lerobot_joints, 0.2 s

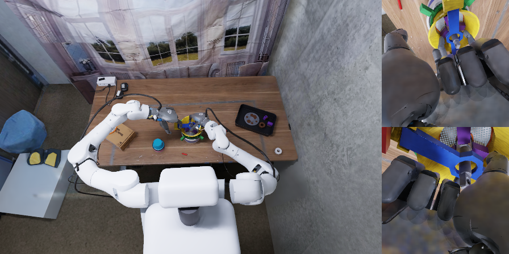R joints -41 -43 -42 -133 -47 -42 45, 484 -29 156, -3 22 -97, -100 1 3, 58, tips -58 -135 232, -54 -205 233, -17 -148 130, 6 -146 128, 25 -145 122. L joints -3 65 65 -106 14 -44 -30, 422 75 242, 0 0 -100, 53 -85 0, 53, tips -84 135 220, -85 199 220, -37 148 124, -17 150 123, 3 155 118. Camera -130 -5 1335, 46 -2 -89, -5 -100 -1
{"right_j1.pos": -41.1, "right_j2.pos": -42.9, "right_j3.pos": -42.3, "right_j4.pos": -132.7, "right_j5.pos": -46.7, "right_j6.pos": -42.2, "right_j7.pos": 45.1, "right_grip.pos": 61, "right_thumb_x.pos": -57.8, "right_thumb_y.pos": -134.6, "right_thumb_z.pos": 231.7, "right_index_x.pos": -54.5, "right_index_y.pos": -205.1, "right_index_z.pos": 233.5, "right_middle_x.pos": -17.3, "right_middle_y.pos": -147.5, "right_middle_z.pos": 129.9, "right_ring_x.pos": 6.2, "right_ring_y.pos": -146.5, "right_ring_z.pos": 127.8, "right_little_x.pos": 25.0, "right_little_y.pos": -145.1, "right_little_z.pos": 122.1, "left_j1.pos": -2.7, "left_j2.pos": 65.1, "left_j3.pos": 64.8, "left_j4.pos": -106.3, "left_j5.pos": 14.1, "left_j6.pos": -43.9, "left_j7.pos": -29.8, "left_grip.pos": 56, "left_thumb_x.pos": -84.3, "left_thumb_y.pos": 135.1, "left_thumb_z.pos": 220.0, "left_index_x.pos": -85.1, "left_index_y.pos": 198.9, "left_index_z.pos": 219.9, "left_middle_x.pos": -36.6, "left_middle_y.pos": 148.3, "left_middle_z.pos": 124.4, "left_ring_x.pos": -17.0, "left_ring_y.pos": 150.3, "left_ring_z.pos": 123.3, "left_little_x.pos": 2.7, "left_little_y.pos": 154.8, "left_little_z.pos": 118.0}

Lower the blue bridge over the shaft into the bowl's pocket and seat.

{"right_j1.pos": -39.5, "right_j2.pos": -46.2, "right_j3.pos": -38.9, "right_j4.pos": -138.3, "right_j5.pos": -45.7, "right_j6.pos": -43.6, "right_j7.pos": 50.7, "right_grip.pos": 80, "right_thumb_x.pos": -59.8, "right_thumb_y.pos": -130.7, "right_thumb_z.pos": 231.5, "right_index_x.pos": -56.3, "right_index_y.pos": -211.0, "right_index_z.pos": 232.9, "right_middle_x.pos": -17.3, "right_middle_y.pos": -147.6, "right_middle_z.pos": 129.8, "right_ring_x.pos": 6.2, "right_ring_y.pos": -146.3, "right_ring_z.pos": 127.9, "right_little_x.pos": 25.0, "right_little_y.pos": -145.1, "right_little_z.pos": 122.1, "left_j1.pos": -2.7, "left_j2.pos": 65.1, "left_j3.pos": 64.8, "left_j4.pos": -106.3, "left_j5.pos": 14.1, "left_j6.pos": -43.9, "left_j7.pos": -29.8, "left_grip.pos": 59, "left_thumb_x.pos": -84.2, "left_thumb_y.pos": 135.5, "left_thumb_z.pos": 220.0, "left_index_x.pos": -84.8, "left_index_y.pos": 198.2, "left_index_z.pos": 219.9, "left_middle_x.pos": -36.6, "left_middle_y.pos": 148.2, "left_middle_z.pos": 124.5, "left_ring_x.pos": -17.0, "left_ring_y.pos": 150.2, "left_ring_z.pos": 123.4, "left_little_x.pos": 2.7, "left_little_y.pos": 154.8, "left_little_z.pos": 118.0}
